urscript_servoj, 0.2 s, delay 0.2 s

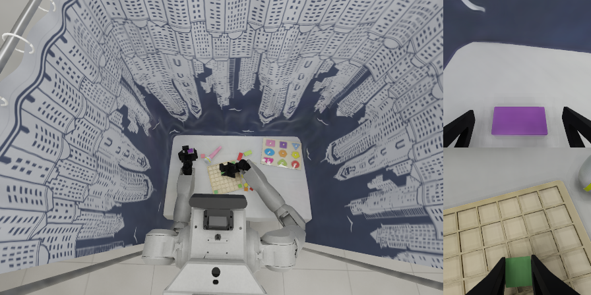R joints -10 -31 38 100 10 -27 66, 426 -3 41, -7 67 -74, 100 3 -7, 24. L joints -8 3 -2 -99 10 31 -14, 592 255 43, 85 15 -51, 18 -98 0, 84. Camera 77 -16 1393, 37 2 -93, 3 -100 -1
servoj([-0.1764, -0.5336, 0.6630, 1.7501, 0.1831, -0.4743, 1.1466]) # right
rq_move(186) # right
servoj([-0.1423, 0.0561, -0.0271, -1.7304, 0.1752, 0.5346, -0.2461]) # left
rq_move(16) # left

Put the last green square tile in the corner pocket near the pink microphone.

servoj([-0.3279, -0.4294, 0.7711, 1.6111, 0.2144, -0.3876, 1.2432]) # right
rq_move(198) # right
servoj([-0.1433, 0.0548, -0.0304, -1.7291, 0.1733, 0.5279, -0.2465]) # left
rq_move(13) # left
